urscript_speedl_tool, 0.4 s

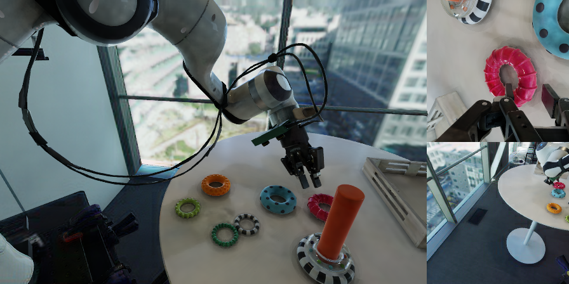R 267 379 462, 29 76 -58, -37 65 66, 38. Camera 432, 0 47 88, 100 0 0

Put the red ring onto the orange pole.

speedl(in_tool([0.001, 0.001, 0.026, -0.01, -0.01, -0.01]), a=5)
rq_move(146)
